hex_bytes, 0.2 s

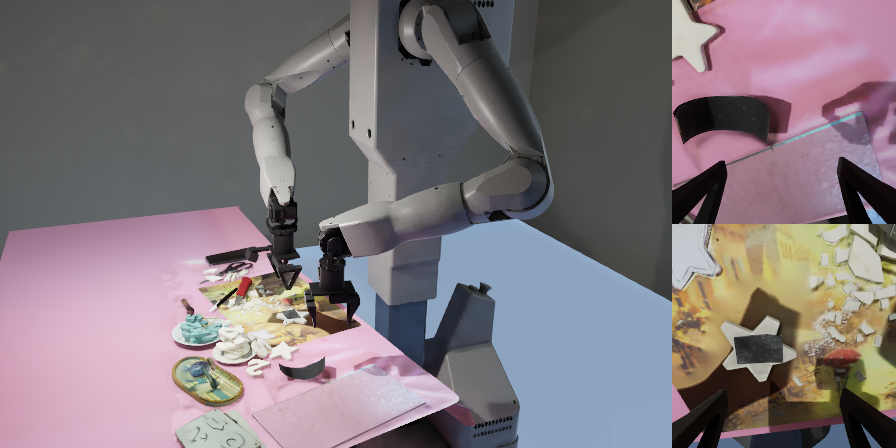R -145 769 1650, -1 100 0, -33 -1 94, 79. L -11 750 1378, -1 100 -1, 99 1 16, 79. Base. Head 0 66. Camera 878, 0 34 94, 100 0 0

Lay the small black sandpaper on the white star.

7F37FF8068008008001D98008008008008008001BC800800800800800
